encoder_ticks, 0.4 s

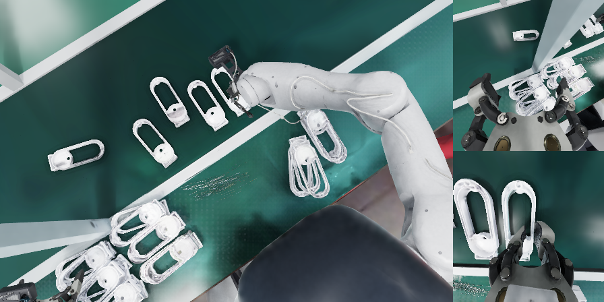R joints -12 -62 -22 -58 20 27 25, 552 -220 18, 39 2 -92, 3 -100 0, 17. L joints 103 -69 -136 -112 33 -49 -66, 347 442 243, 74 -33 -59, -38 -92 3, 121. Camera 239 29 1196, 13 -9 -99, -56 -83 0
1911,1338,1798,1389,2280,2357,2338,17,3218,1258,504,772,2418,1490,1293,121

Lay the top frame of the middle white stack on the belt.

2071,1538,1688,1089,2088,2154,2381,32,3218,1258,504,772,2418,1490,1293,121
